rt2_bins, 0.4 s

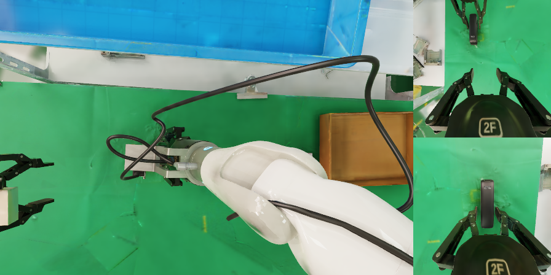R 424 33 19, 2 34 -94, 100 -7 0, 51. L 381 244 131, 0 -43 -90, -100 1 -1, 64. Camera 467 -11 679, -1 -9 -100, -2 -100 9

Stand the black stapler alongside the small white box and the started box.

0 128 128 126 129 128 129 178 128 128 128 128 128 128 85
